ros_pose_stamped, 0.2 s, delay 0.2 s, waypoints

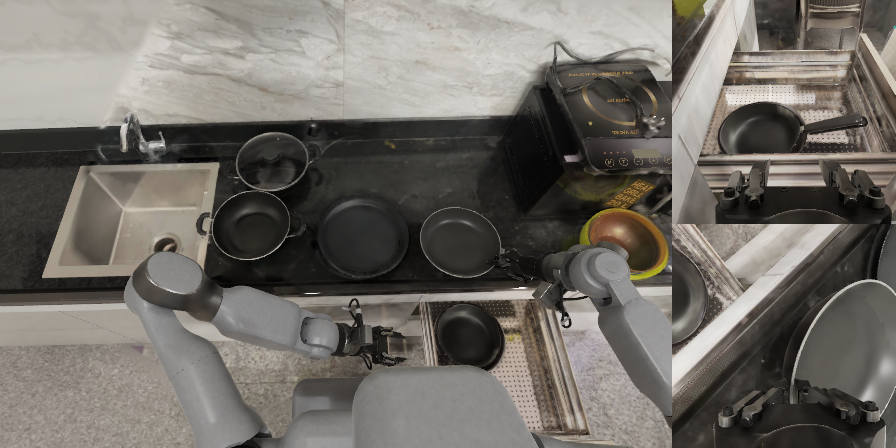R 436 -352 499, 42 33 -85, 52 68 52, 7. L 241 -124 380, -1 -77 -64, -100 0 1, 51. Camera 74 54 1447, 46 0 -89, -2 -100 -1
right_pose: {position: {x: 0.4356, y: -0.3517, z: 0.4991}, orientation: {x: 0.323, y: 0.906, z: 0.232, w: 0.147}}
right_gripper: {position: 0.0073}
left_pose: {position: {x: 0.2411, y: -0.1237, z: 0.3796}, orientation: {x: 0.640, y: -0.640, z: 0.298, w: 0.302}}
left_gripper: {position: 0.0510}

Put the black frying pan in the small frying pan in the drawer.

right_pose: {position: {x: 0.4303, y: -0.3533, z: 0.5184}, orientation: {x: 0.324, y: 0.903, z: 0.237, w: 0.154}}
right_gripper: {position: 0.0000}
left_pose: {position: {x: 0.2406, y: -0.1238, z: 0.3794}, orientation: {x: 0.640, y: -0.640, z: 0.297, w: 0.303}}
left_gripper: {position: 0.0518}
